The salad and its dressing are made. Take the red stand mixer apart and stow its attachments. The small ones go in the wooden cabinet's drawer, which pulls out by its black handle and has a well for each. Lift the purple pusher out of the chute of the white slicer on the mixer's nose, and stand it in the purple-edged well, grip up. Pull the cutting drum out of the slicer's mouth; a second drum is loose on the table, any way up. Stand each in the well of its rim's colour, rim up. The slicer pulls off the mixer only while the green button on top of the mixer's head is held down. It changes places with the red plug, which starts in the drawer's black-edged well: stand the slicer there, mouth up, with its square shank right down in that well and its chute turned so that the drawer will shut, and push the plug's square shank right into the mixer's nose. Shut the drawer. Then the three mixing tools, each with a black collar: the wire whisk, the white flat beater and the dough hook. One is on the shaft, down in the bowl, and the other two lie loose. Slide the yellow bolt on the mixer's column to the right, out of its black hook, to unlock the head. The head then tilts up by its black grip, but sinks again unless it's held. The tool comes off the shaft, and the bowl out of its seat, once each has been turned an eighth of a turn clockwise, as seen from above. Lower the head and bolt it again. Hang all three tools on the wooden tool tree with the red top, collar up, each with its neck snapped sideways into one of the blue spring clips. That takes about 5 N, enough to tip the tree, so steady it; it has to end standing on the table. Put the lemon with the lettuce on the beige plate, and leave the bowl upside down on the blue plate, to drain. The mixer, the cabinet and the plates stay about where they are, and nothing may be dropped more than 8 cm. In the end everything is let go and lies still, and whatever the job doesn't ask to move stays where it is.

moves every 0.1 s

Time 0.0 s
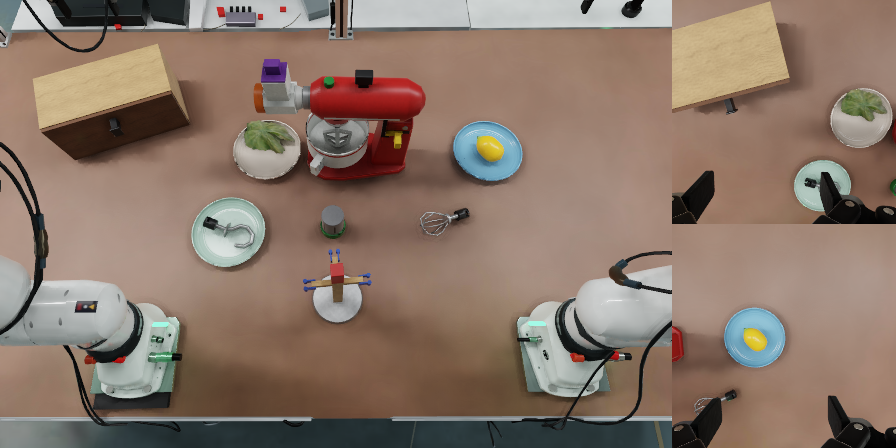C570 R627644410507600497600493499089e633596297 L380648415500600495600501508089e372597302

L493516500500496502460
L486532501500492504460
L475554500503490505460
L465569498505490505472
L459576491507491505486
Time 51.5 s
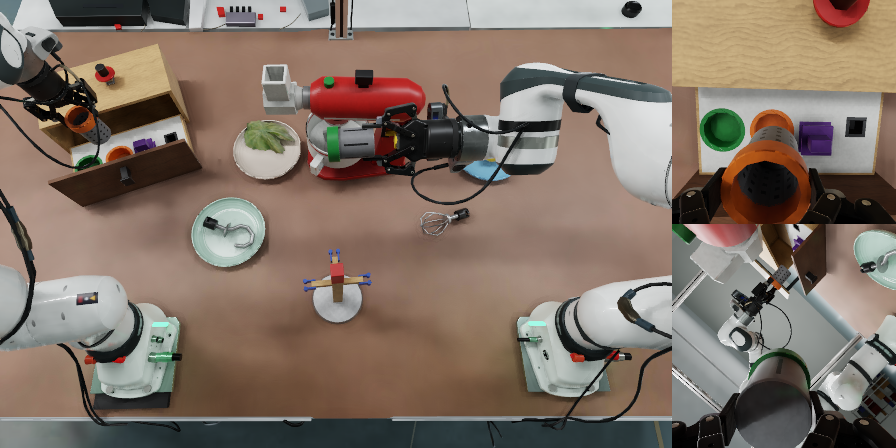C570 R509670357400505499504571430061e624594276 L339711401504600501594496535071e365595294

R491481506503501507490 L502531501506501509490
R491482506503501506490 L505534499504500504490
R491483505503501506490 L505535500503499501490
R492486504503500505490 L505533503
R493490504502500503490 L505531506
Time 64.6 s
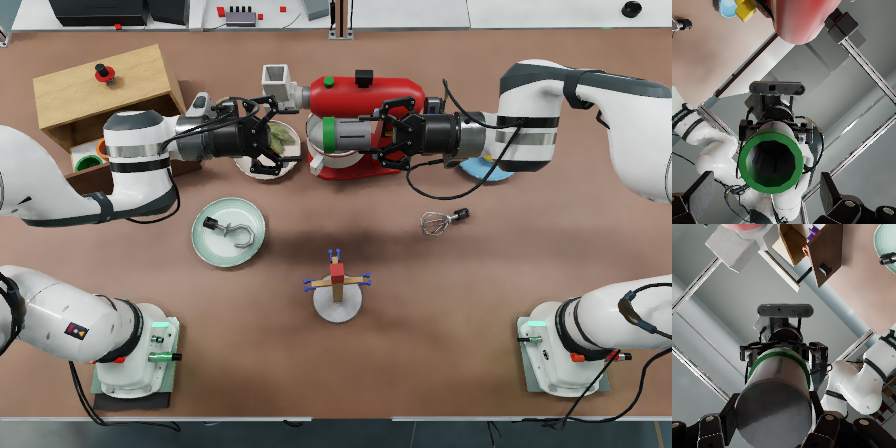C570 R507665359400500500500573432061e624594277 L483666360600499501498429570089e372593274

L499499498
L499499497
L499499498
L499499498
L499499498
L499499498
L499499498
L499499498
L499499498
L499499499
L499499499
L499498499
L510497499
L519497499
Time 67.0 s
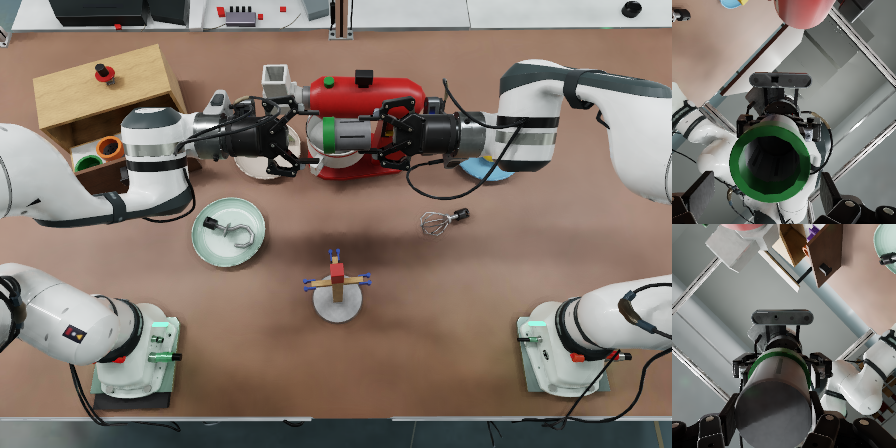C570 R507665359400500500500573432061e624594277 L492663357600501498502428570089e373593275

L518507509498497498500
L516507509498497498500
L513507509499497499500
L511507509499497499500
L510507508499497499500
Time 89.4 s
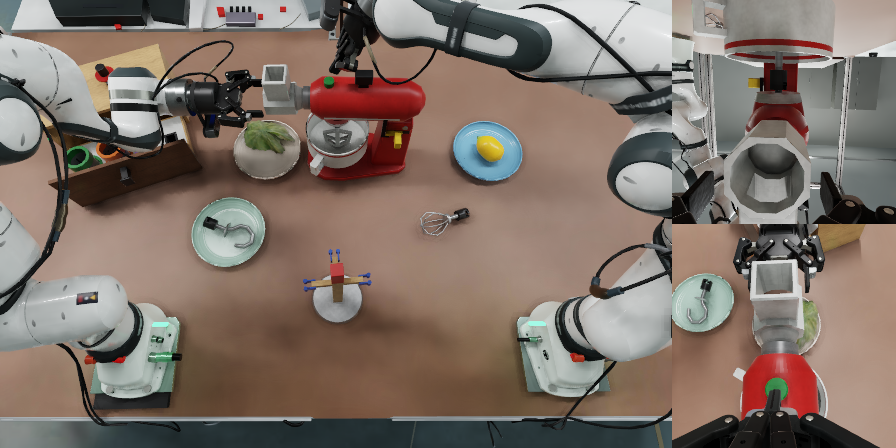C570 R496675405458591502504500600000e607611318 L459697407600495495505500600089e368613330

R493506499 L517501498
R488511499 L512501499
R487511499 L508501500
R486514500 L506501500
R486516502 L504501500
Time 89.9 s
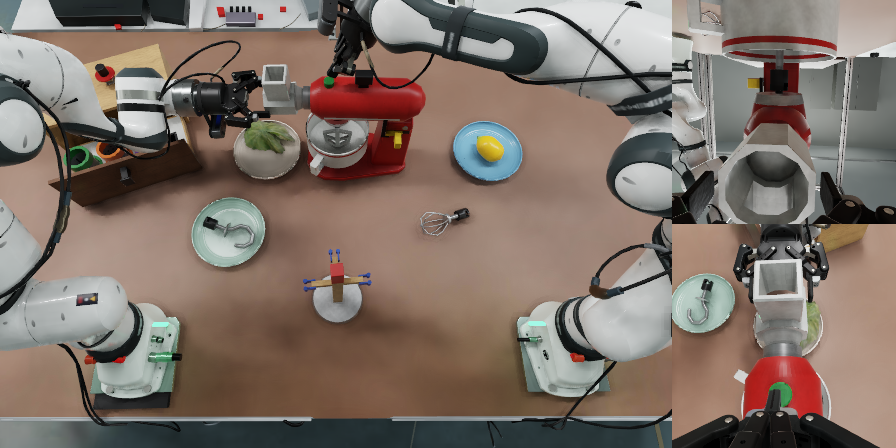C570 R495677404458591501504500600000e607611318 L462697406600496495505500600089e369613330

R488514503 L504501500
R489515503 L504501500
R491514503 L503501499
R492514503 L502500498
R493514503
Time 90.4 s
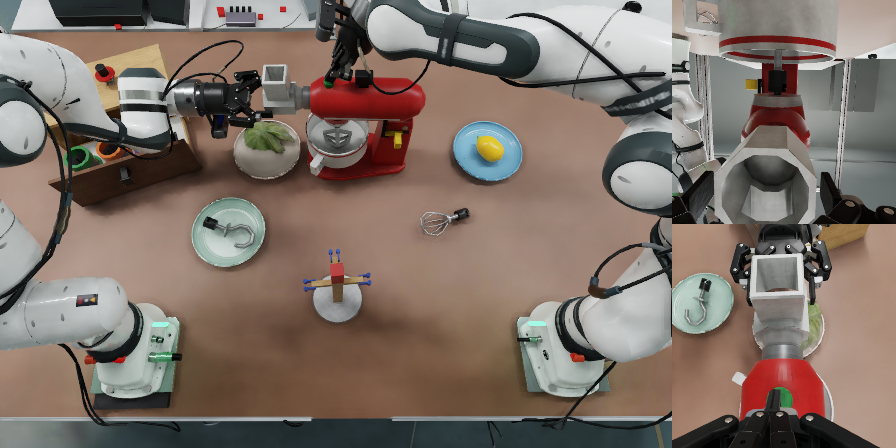C570 R494680404457590501504501600000e606612319 L463697406600497496504501600089e370612330

R493514503 L498500499
R493516502 L497501500
R494515502 L498501500
R494514502 L499501500500500499460
R494512502 L501500500500500499460
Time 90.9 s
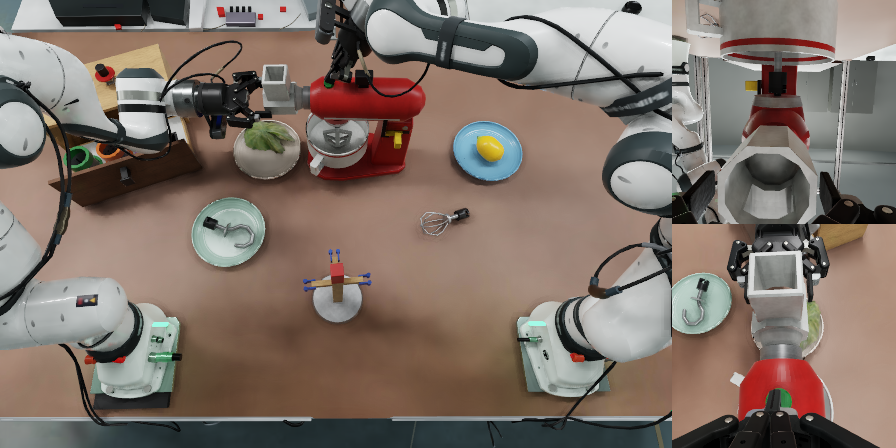C570 R493682405457590502504500600000e606612319 L462697406600497497503501600080e370612329

R494512502 L501500500501500499460
R494512502 L501500500501500499460
R494512502 L501500500501500499460
R494512502 L501500500501500499460
R494512502
R494512502
R494512502
R494512502
R494512502
R494512502
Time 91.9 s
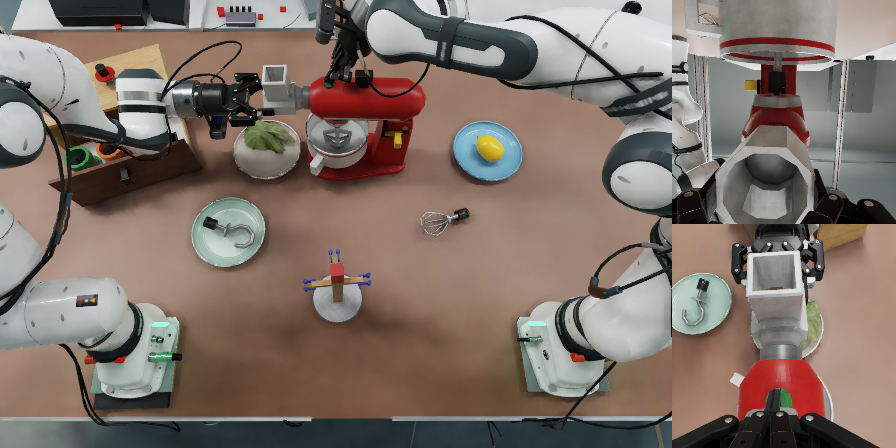C570 R493682405457590502505500600000e606612319 L462697406600497498503500600073e370612329

R494512502
R494512502
R494512502
R494512502
R494512502
R494512502
R494512502
R494512502
R494512502
R494512502
R494512502 L498500500
R494512502 L494500499
R494512502 L491499499
R494512502 L487499499
R494512502 L483499499
R494512502 L480499499
R494512502 L477500499
R494512502 L473500499
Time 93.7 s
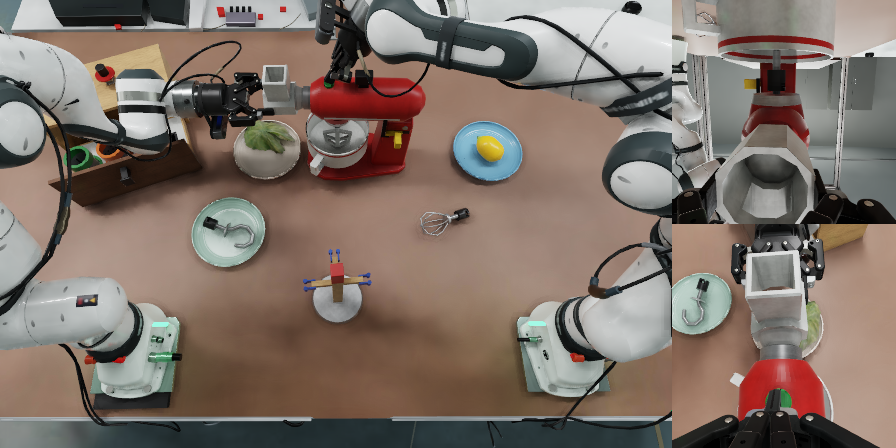C570 R493682405457590502505500600000e606612319 L462697406600496498502499600073e370612329

R494512502 L470500499
R494512502 L466500499
R494512502 L464500499
R494512502 L464500499
R494512502 L472500499
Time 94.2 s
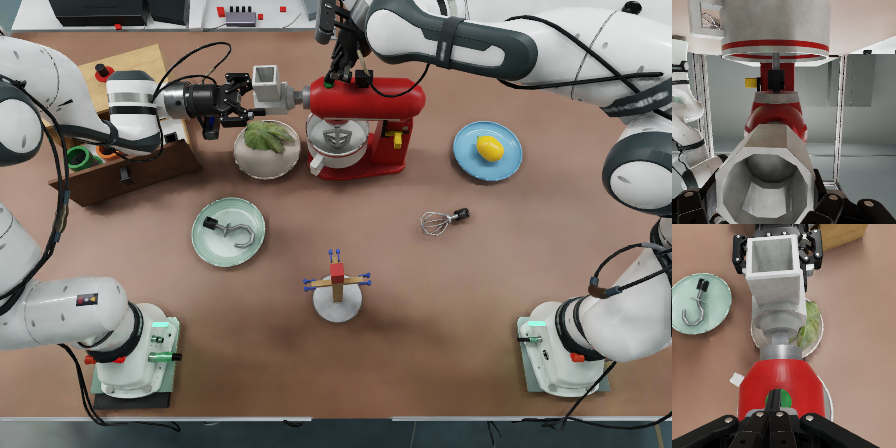C570 R493682405457590502505500600000e606612319 L456697407600495498502498600073e368612329

R494512502 L477499499
R494512502 L480498498498501502490
R494512502 L483498496498502502490
R494512502 L485497495498502502490
R494512502 L487497494498502502490
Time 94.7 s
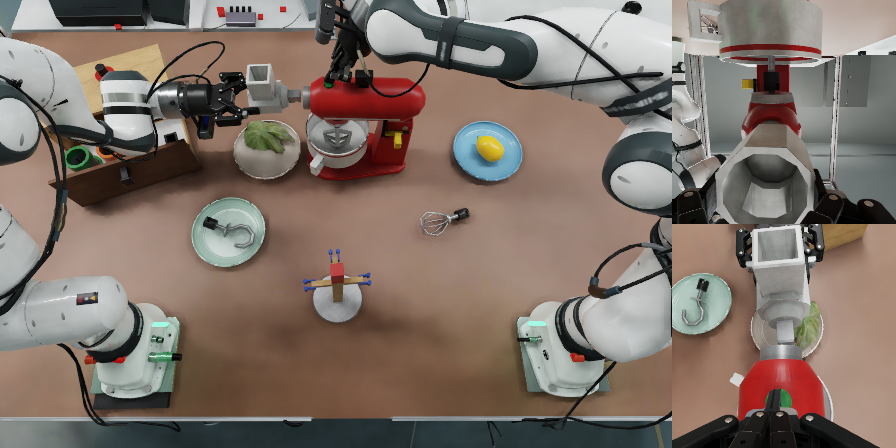C570 R493682405457590502505500600000e606612319 L453698408600495500500498600073e367612329

R494512502 L488497494498503502490
R494512502 L489497493498503502490
R494512502 L489497494498503502490
R494512502 L490496496498502501490
R494512502 L493495498
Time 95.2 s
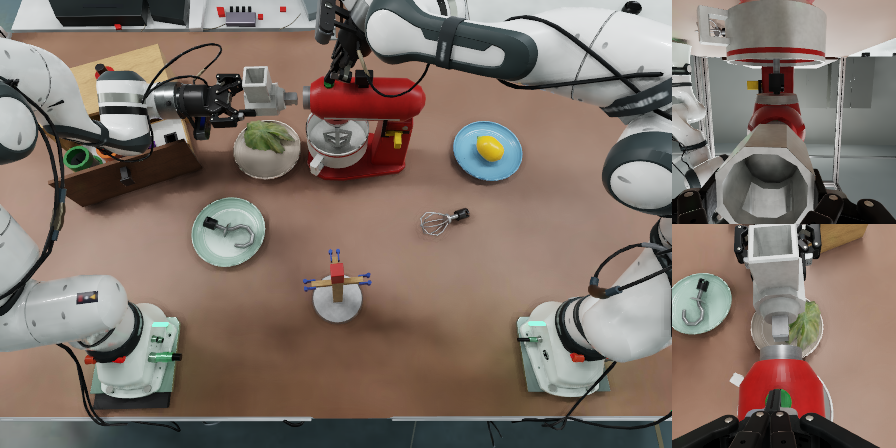C570 R493682405457590502505500600000e606612319 L451698407600496498502498600073e366612329

R494512502 L497495499
R494512502 L500496499
R494512502 L502497499
R494512502 L502498499
R494512502 L502500499
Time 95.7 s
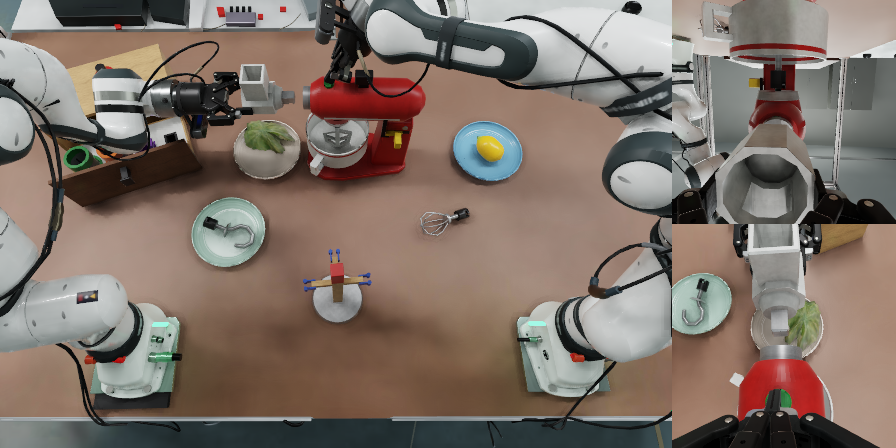C570 R493682405457590502505500600000e606612319 L450697407600496497503500600073e366611328

R494512502 L502501499
R494512502 L502502499
R494512502 L502502499
R494512502 L502502499
R494512502 L501502499
R494512502
R494512502
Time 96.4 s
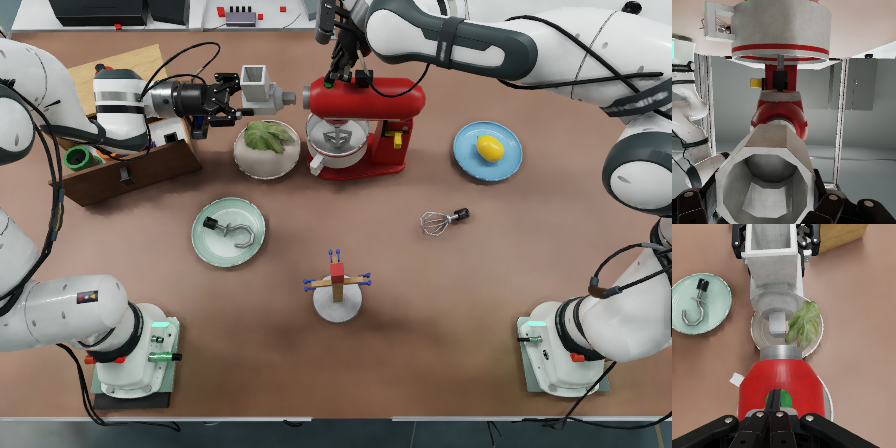C570 R493682405457590502505500600000e606612319 L450697406600496497503500600073e366611328

R494512502
R494512502
R494512502 L486499502
R494512502 L473498502501500501490
R494512502 L462498502505503507490
R494512502 L456496501509506511490
R496496501 L458494501514510517490
R498480500 L463493503517513521490
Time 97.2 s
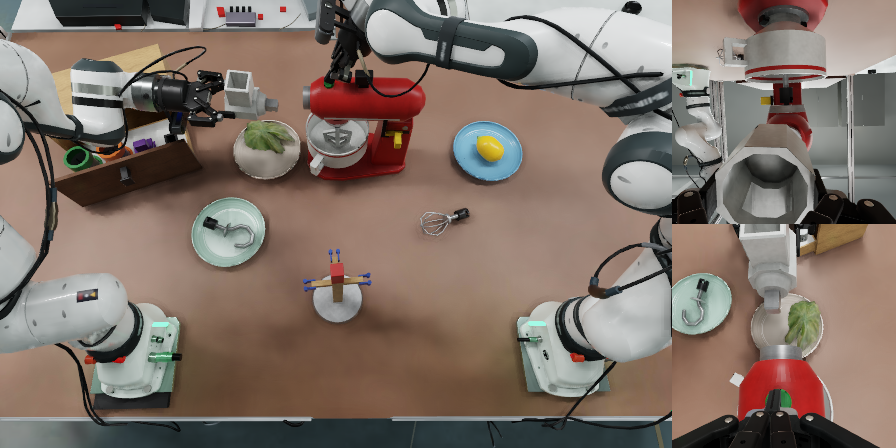C570 R493681405457590502504500600000e607612318 L438698405599510490510492599073e364609324

R503466500501501500500 L468495504520515524490
R508456499501502500500 L471498505521515526490
R524460498501506502500 L472501505521515527490
R540466497500509504500 L472503505521516527490
R562482495499512504500 L470504506521516527490
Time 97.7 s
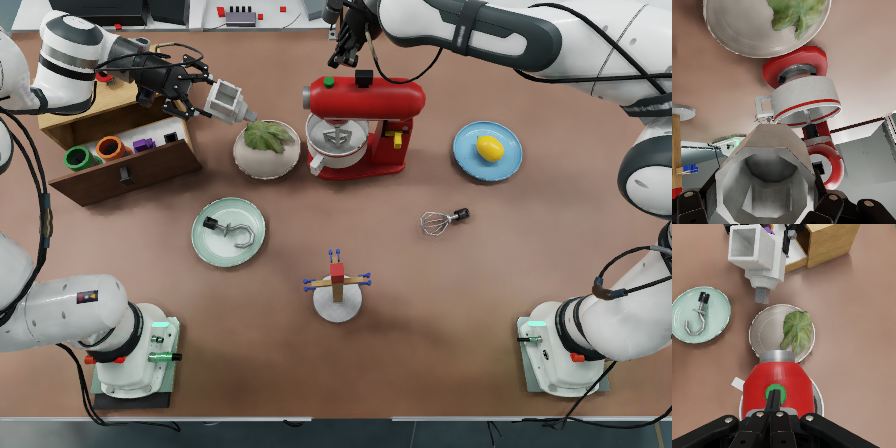C570 R497670406453588505509499600000e610608314 L426698404586547479536476590073e367603316

R579497494500514504500 L467504507521516527490
R588510490501514503540 L462503510520517527490
R592518486501513502540 L459501511520517527490
R592523483501513501540 L453498514519517527490
R590525483501513500540 L449496516519518526490
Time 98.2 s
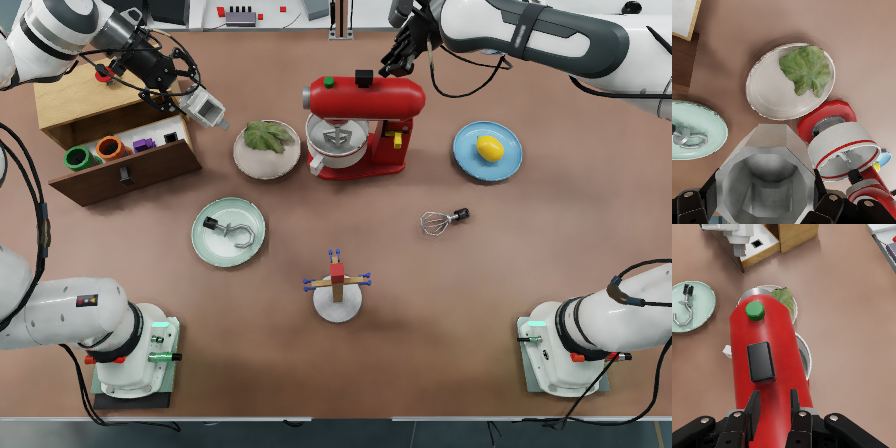C570 R527675406449585512525501597035e621598298 L411700406557580479563474573073e370600309

R586526483501513500540 L442493518518518526490
R583527483501512500540 L436492521517519527490
R579529483501512500530 L434491523516519526490
R577529483501512501517 L436491524515519525490
R575531484501512501500 L445493523513518522490
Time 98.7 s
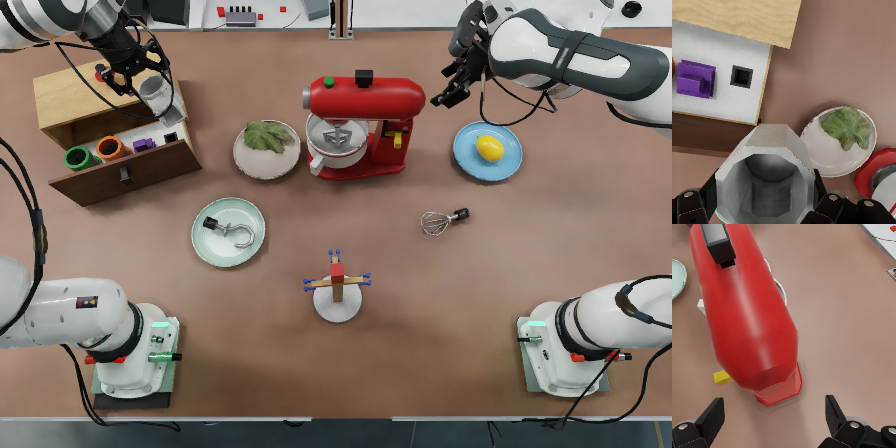C570 R555688402452585519539501592085e627594285 L390698411524596488583486554073e370598303

R573531484501512501500 L453496520511517520490
R571533484501512500500 L467505516509515516490
R568533484500512500500 L477513512507513513490
R566535485500513500500 L486525506505509509490
R564536486500514500500 L490534502503507506490
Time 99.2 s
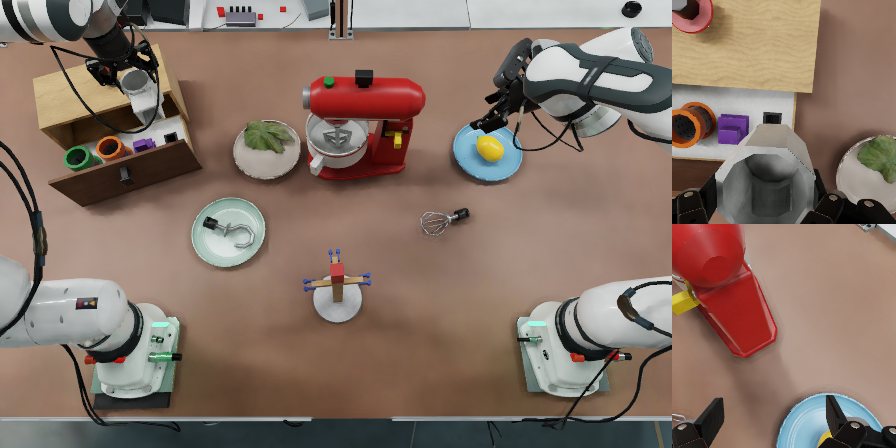C570 R586707397456586527556502583086e630594279 L377700416502600497592499539073e371597302

R561538487501515500500 L493541501501505503490
R559539488501516500500 L494544501500504502490
R554541490500517500500 L495544503500503502490
R550543493500519499500 L495543505500503501490
R539542500499520499500 L496538505
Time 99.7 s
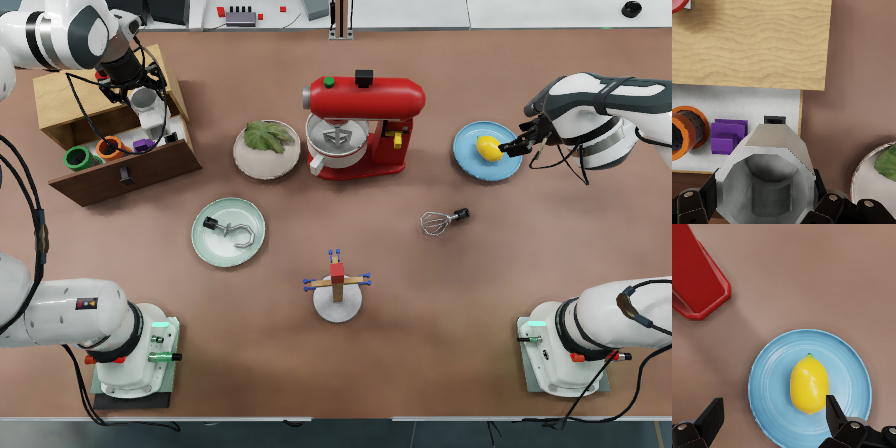C570 R610724391466586537575501567086e631594281 L377714414501600498593500537073e371598305

R529541505499521498500 L496533505
R512539513498517498500 L495529504
R498538519499512498500 L495526504
R486532526499506499500 L495523504
R481529531 L495520504
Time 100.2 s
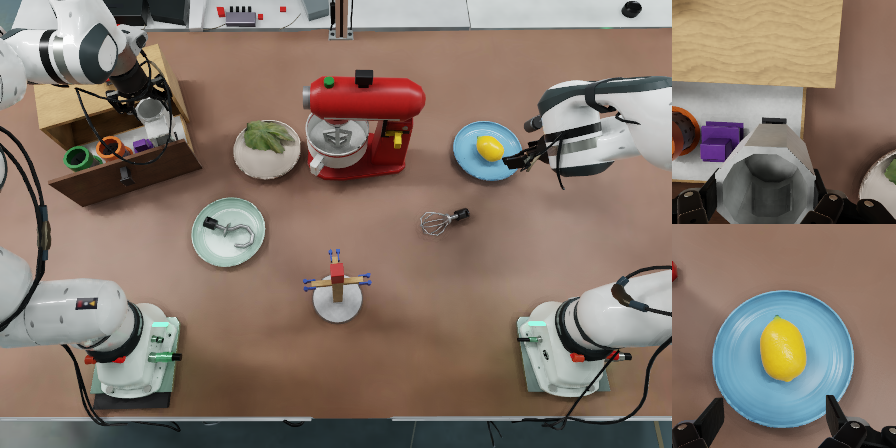C570 R617738390476588541586499551086e629596293 L377722413502600498593499537073e371599308

R483519529 L496518505
R486511525 L496517506
R488503521 L495517506
R488497519 L495517506
R488495518503499502500 L495515506
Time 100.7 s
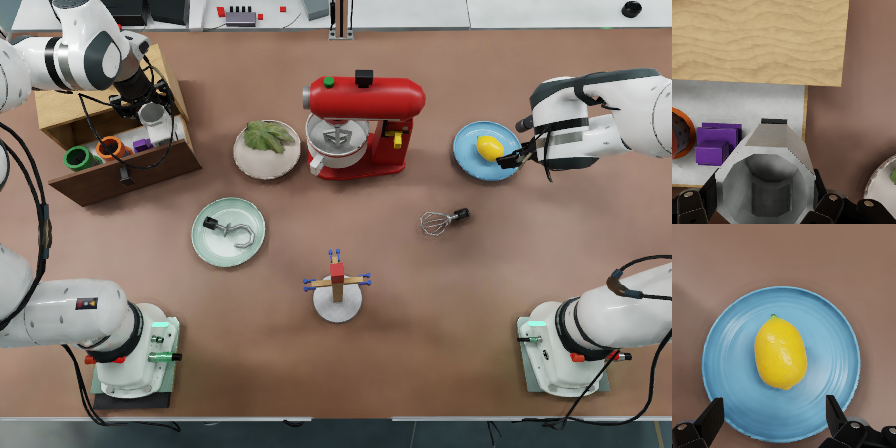C570 R616743393477589540587500550086e628598301 L377726413502600498593499537073e370600309

R488495517503499502500 L496512506
R490497514 L496509507
R492500509 L496508507
R496502504 L496507507
R499503501 L496507507
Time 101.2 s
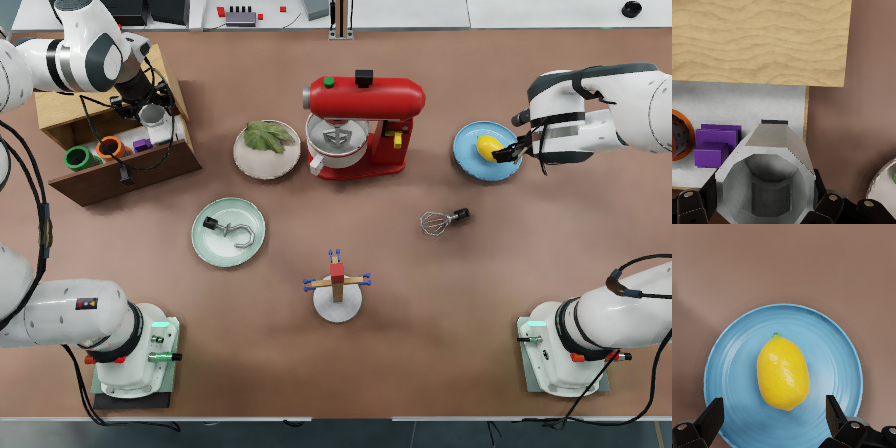C570 R613742397476587542586500551086e628599303 L376727413501600498593500536073e370600310

L496507506
L498505505
L499502505
R499498500 L500499505
R499498500 L500498504
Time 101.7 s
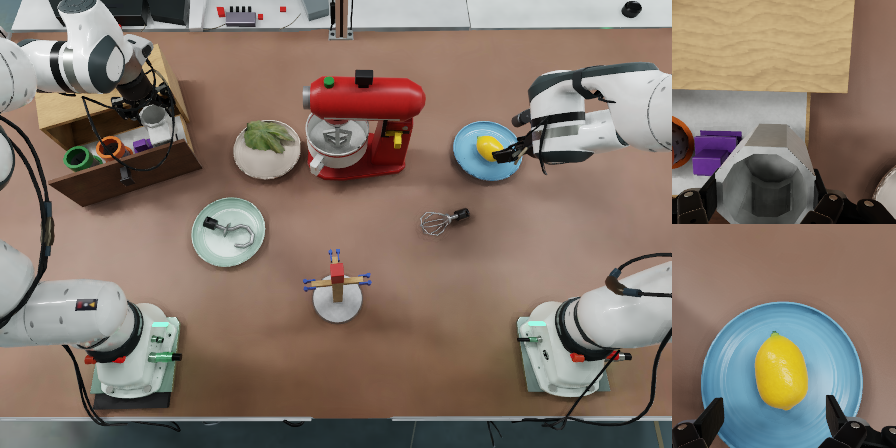C570 R614742397475587542586500551086e628599304 L376729414500600498594500535073e370601312

R499498499 L500498502
R499498499
R500498499 L500499498
R500498499 L500500497
R500498499 L500500497
R500498499 L500500497
R500498499 L500500498
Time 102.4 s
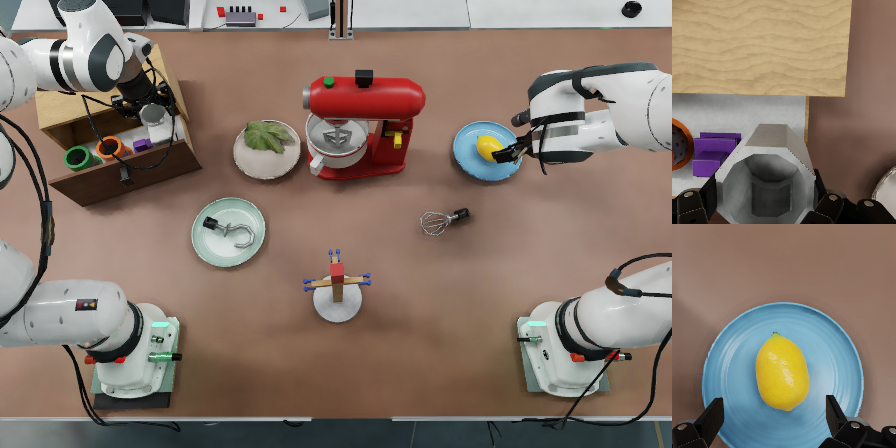C570 R614742397475587542586500551086e628599304 L376728415500600498594500535073e370601312

R500498499
R500498499
R500498499
R500498499
R500498499
R500498499
R500498499
R499506505500495500500 L500501501
R497515511500489500500 L500503502500499501490
R496523516500487499500 L500503502
R498530520499488498500 L500503502
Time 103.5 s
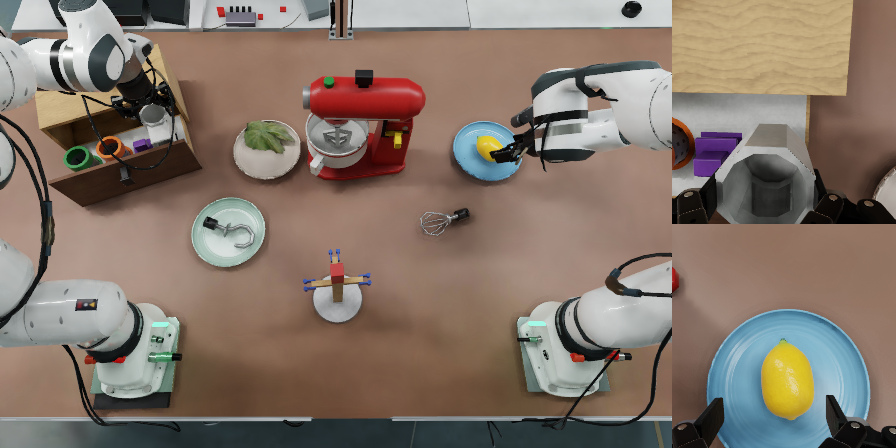C570 R612742398471586542582500558086e628599305 L376729414500600498594501534073e370601312

R500531518498491498500 L500502502
R500534516497494498500 L500502502
R500533514497496498500 L500502502
R500531513498497498500 L501501502
R501526512498498498500 L501501502
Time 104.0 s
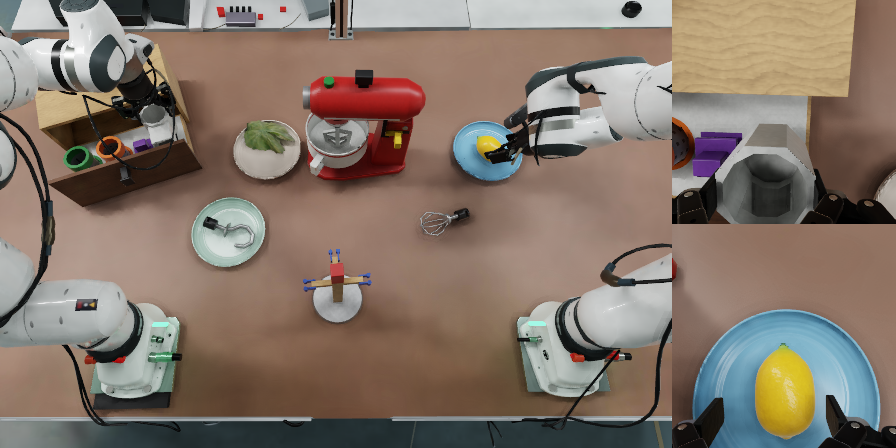C570 R610748401469586539578500562086e627602311 L376729414499600498594501535073e370601313

R500524511
R500523510
R500523510
R501521508
R500522508
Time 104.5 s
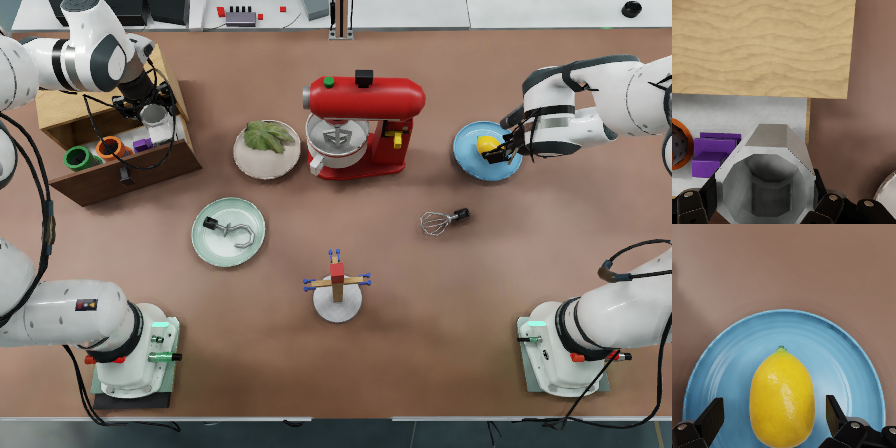C570 R609752403469587539578500563086e627604315 L376729415499600498593501536073e371601313

R500522508
R500520508
R501519507
R501517505
R501516504
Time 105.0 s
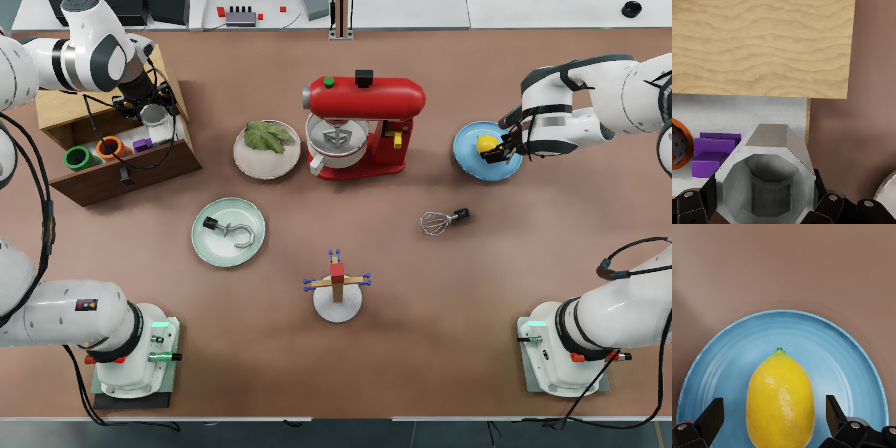C570 R609753404468587539578500563086e627606317 L376729415499600498593501536073e371601313

R501515504
R502515504
R502514504498500499460
R502512503499500499460
R503507502499501499460
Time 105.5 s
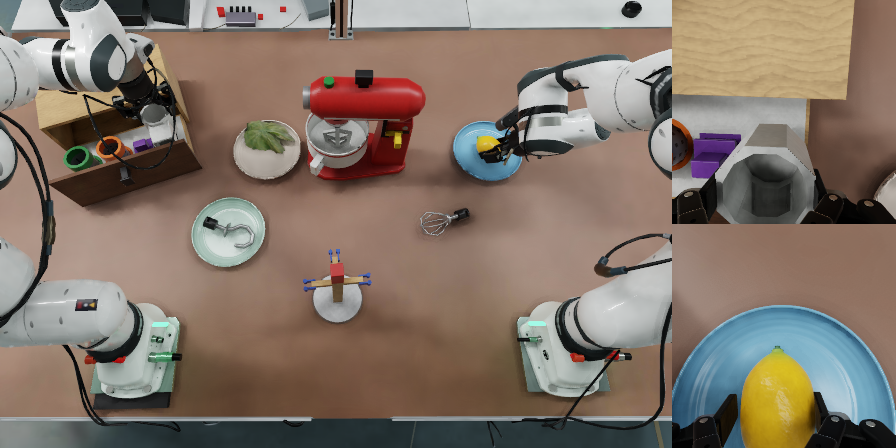C570 R609756405469587538577501563067e626608320 L376729415499600498593501536073e371601313

R503502501500501499460
R502500500500501499460
R502500500500500499460
R502500500500500500460
R502500500
